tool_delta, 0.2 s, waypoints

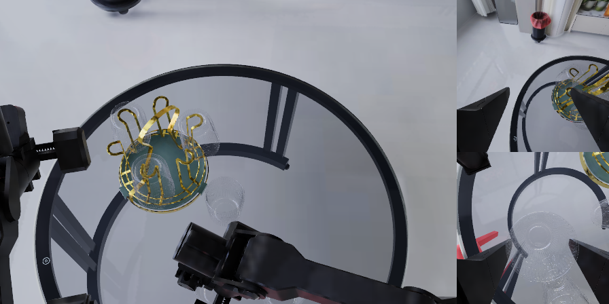R -22 838 189, -28 95 12, 38 0 93, 74. L -308 656 368, -13 66 74, 98 0 18, 82. Camera 952, 0 88 47, 100 0 0

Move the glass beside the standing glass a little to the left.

R500500500500500500479 L500500500500500500499
